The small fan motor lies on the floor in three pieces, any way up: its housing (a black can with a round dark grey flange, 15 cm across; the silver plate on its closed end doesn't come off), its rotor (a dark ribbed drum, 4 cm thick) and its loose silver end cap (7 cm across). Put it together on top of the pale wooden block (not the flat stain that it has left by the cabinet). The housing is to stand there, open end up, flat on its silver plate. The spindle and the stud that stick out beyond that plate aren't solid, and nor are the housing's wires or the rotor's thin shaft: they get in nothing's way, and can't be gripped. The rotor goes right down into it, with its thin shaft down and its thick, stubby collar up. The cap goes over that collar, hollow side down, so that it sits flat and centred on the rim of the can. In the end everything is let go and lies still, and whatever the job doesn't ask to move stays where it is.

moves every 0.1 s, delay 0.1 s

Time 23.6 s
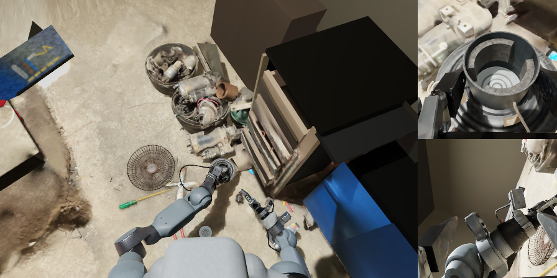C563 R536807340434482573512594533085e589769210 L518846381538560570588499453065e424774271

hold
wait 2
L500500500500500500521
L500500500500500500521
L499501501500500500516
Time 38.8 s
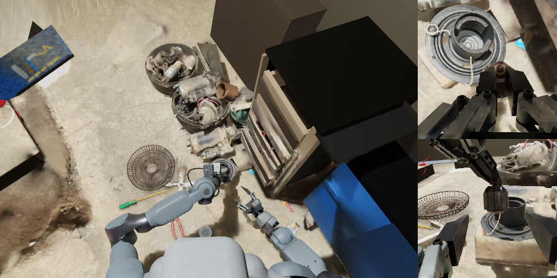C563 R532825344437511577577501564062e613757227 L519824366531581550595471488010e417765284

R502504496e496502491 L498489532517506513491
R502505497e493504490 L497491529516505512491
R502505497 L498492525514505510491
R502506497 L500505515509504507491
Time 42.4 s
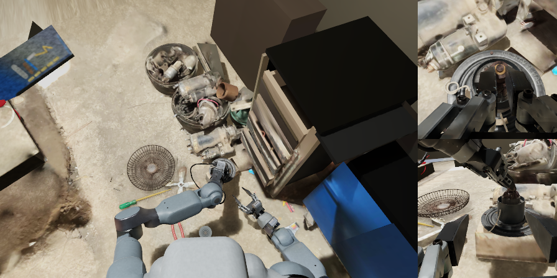C563 R533826343437512576577501564062e611759222 L518834381520568571596500473010e423763290

L500507500
L499507500
L500507500
L499507499
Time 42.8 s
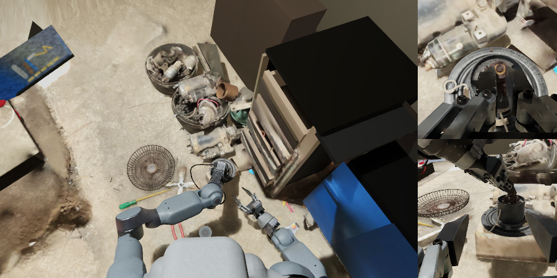C563 R533826343437512576577501564062e611759222 L518837382520568571596499473010e423763290

L499506499
L499506500
L500505500
L500504500
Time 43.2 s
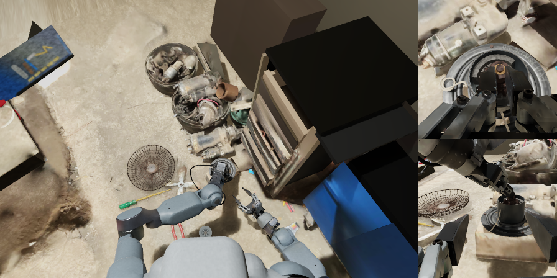C563 R533826343437512576577501564062e611759222 L518839381520568571596500473010e424764290

L500502500
hold
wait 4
L499501499500499501522
L499501499500499501522
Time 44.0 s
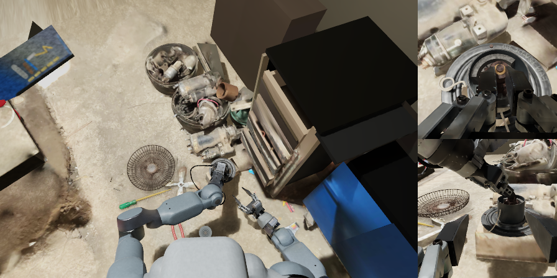C563 R533826343437512576577501564062e611759222 L518840382520568571596500473011e424764290

L500501499500500500518
L499502500500500500505
L498502500
L498502499
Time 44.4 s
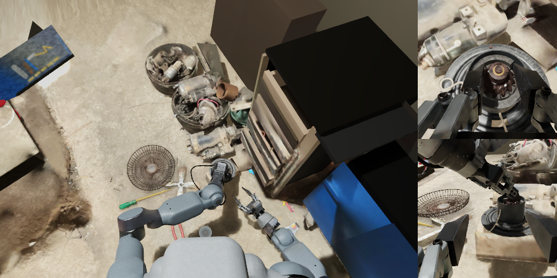C563 R533826343437512576577501564062e611759222 L518839382520567571596500473031e425764290

hold
R497503495498497498531 L498494497
R494506491497495496531 L498486495
R488511480496490492521 L498476486495500497500
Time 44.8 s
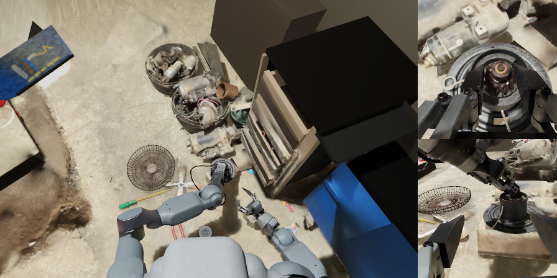C563 R532827341435515575576501565080e612758223 L518838381519568571596500474031e423764289

R481517471495486489505 L498469480491499494500
R477524463493483487500e509491503 L495468471487498490540
R473528459492481485500e507494505 L495474460483497488540
R473529459492481485500 L491476457481496488540
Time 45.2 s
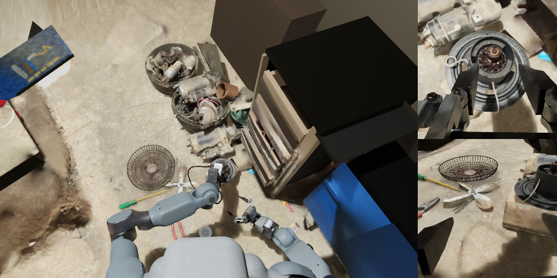C563 R524837328426535557560496580092e615755224 L515829370524577559597487477052e415762286

R472528460493481485500 L492474457482497487532
R471527461493481485500 L488471460482497488520
R471526460493481485500 L485471459481496489509
R472522466494483487500 L486468462482496489500
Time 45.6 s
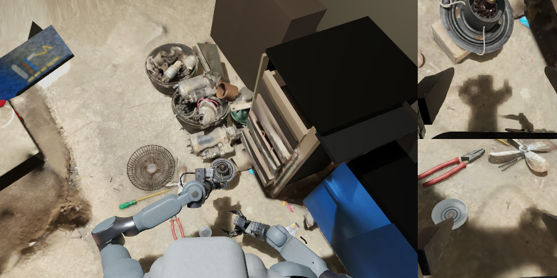C563 R514852309425559530534496594092e616755229 L511821351536586536593465490092e404761280

R473518470494484489500 L485469460482496490500
R477515480496488492500 L486473464484497491500e473482493
R479513489497491494500 L488476468485497492500e474480495
R486511496498495497500 L490482477489498495500
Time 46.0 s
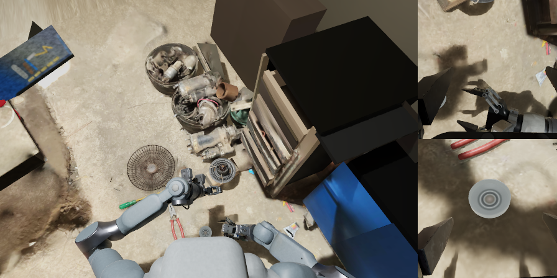C563 R504861297431572510514500599092e613760235 L505810334547587514587452507093e394756275

R491507503 L493486483492499496500
R498504503 L496491489494499497500
R499500502 L497495495496499499500e492490503
R500499503 L499498498e495492504
